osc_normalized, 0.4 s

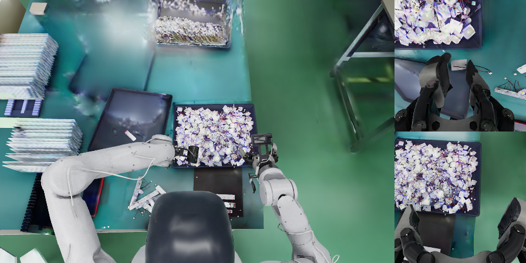R 461 -244 222, 82 12 -56, 14 -99 -2, 121. L 461 91 88, 25 -9 -96, -96 10 -26, 20. Camera 79 -21 1220, 41 1 -91, 2 -100 0

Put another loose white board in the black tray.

[0.000, 0.000, 0.000, 0.000, 0.000, 0.000, -1.00, 0.326, -0.166, -0.063, -0.054, -0.120, 0.028, 0.78]
